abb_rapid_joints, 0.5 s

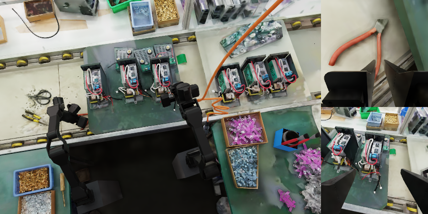R joints 1 70 74 -45 1 -1, 350 -305 353, 75 -1 -66, 1 -100 2, 86. L joints 1 141 108 -63 21 41, 439 252 48, -9 -37 -93, -61 -71 34, 16. Camera -48 -95 1468, 29 -9 -95, -31 -95 0
T_ROB_R: MoveAbsJ [0.6,69.6,73.6,-45.0,0.9,-1.1], vmax, fine, tool0;
T_ROB_R: g_MoveTo 85.9;
T_ROB_L: MoveAbsJ [1.4,140.6,107.9,-63.3,21.4,41.3], vmax, fine, tool0;
T_ROB_L: g_MoveTo 15.7;

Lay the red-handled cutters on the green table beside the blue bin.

T_ROB_R: g_MoveTo 86.0;
T_ROB_L: MoveAbsJ [0.0,143.0,104.9,-58.0,22.5,39.9], vmax, fine, tool0;
T_ROB_L: g_MoveTo 24.3;
